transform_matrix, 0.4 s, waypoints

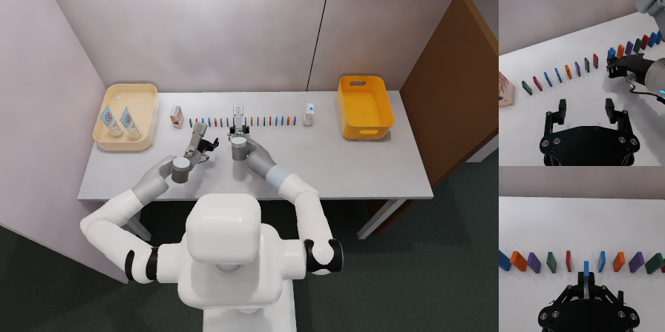R 682 -21 48, 86 0 -51, -1 -100 -1, 6. L 565 108 119, 85 -32 -42, -40 -91 -10, 58. Camera -193 -46 1184, 50 -1 -87, -3 -100 -1
right matrix: 0.505 -0.008 0.863 0.682 -0.009 -1.000 -0.004 -0.021 0.863 -0.006 -0.505 0.048; gripper: 0.006
left matrix: 0.357 -0.395 0.846 0.565 -0.249 -0.913 -0.322 0.108 0.900 -0.096 -0.424 0.119; gripper: 0.058

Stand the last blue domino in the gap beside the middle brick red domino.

right matrix: 0.500 -0.019 0.866 0.693 -0.015 -1.000 -0.014 -0.020 0.866 -0.006 -0.500 0.043; gripper: 0.000
left matrix: 0.450 -0.279 0.848 0.571 -0.156 -0.960 -0.233 0.108 0.879 -0.027 -0.476 0.121
